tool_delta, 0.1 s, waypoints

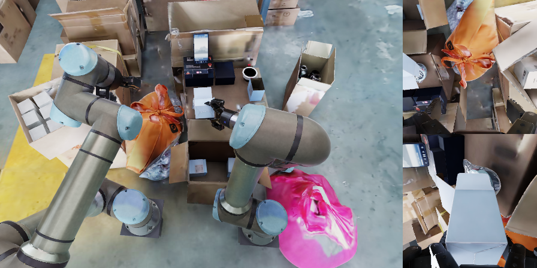R 41 926 647, -66 44 61, 6 84 -54, 67. L -269 671 573, 4 87 49, -100 1 7, 88. Camera 1403, 1 87 49, 100 -1 0

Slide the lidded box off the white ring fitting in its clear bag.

R512495487495501480499
